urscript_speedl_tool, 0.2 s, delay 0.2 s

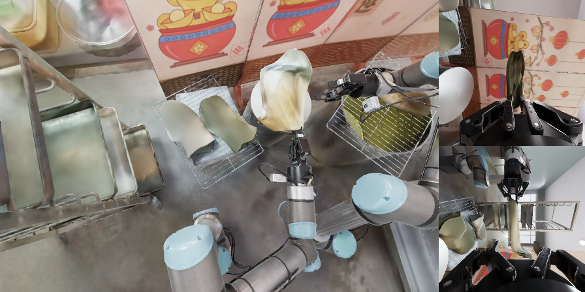R 382 587 325, -99 7 -12, -7 -100 -1, 85. L 290 599 185, 2 -3 100, -7 -100 -3, 20. Camera 1302, 6 97 22, 100 -6 0

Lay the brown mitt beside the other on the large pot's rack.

speedl(in_tool([0.011, 0.001, 0.055, -0.04, -0.07, 0.00]), a=5) # right
rq_move(10) # right
speedl(in_tool([0.000, 0.000, 0.000, 0.00, 0.00, 0.00]), a=5) # left
rq_move(255) # left
